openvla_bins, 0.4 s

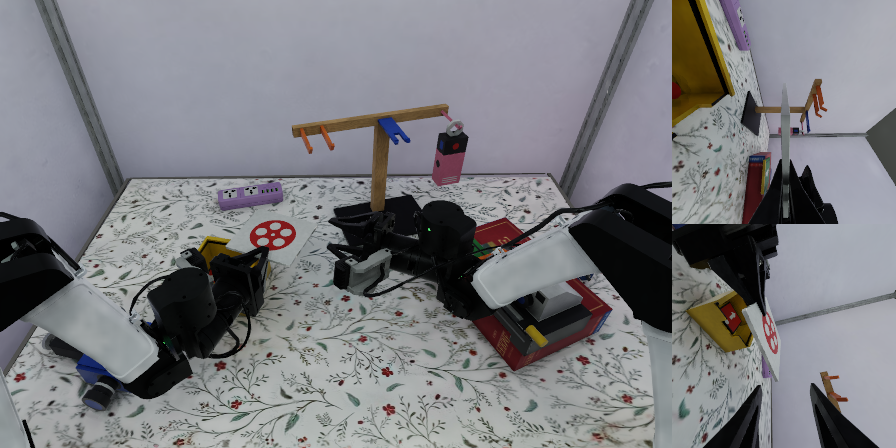R -1 18 708, -90 -25 36, 7 -89 -45, 46. L -122 49 710, 38 -60 71, -1 -77 -64, 5. Camera 647, -1 -76 -65

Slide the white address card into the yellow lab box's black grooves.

123 140 134 146 131 119 126 128 128 128 128 128 128 0
